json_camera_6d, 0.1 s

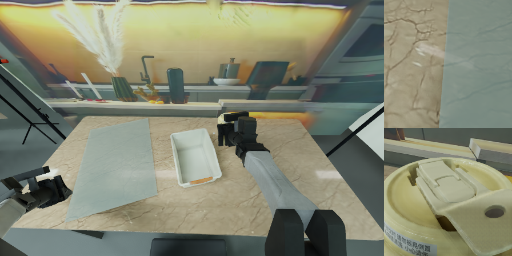R 167 46 683, -15 -29 94, 98 -15 11, 72. L -552 291 613, -19 4 98, 94 -28 19, 44. Camera 700, -1 -70 -72
{"right": {"position": [0.167, 0.046, 0.683], "rotation": [-0.109, -0.944, -0.310, 0.983, -0.149, 0.108], "gripper": 0.072}, "left": {"position": [-0.552, 0.291, 0.613], "rotation": [-0.285, -0.958, -0.019, 0.940, -0.284, 0.188], "gripper": 0.044}}

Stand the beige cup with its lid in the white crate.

{"right": {"position": [0.160, 0.027, 0.667], "rotation": [-0.083, -0.919, -0.386, 0.982, -0.142, 0.127], "gripper": 0.066}, "left": {"position": [-0.562, 0.282, 0.619], "rotation": [-0.211, -0.976, -0.059, 0.962, -0.218, 0.167], "gripper": 0.044}}
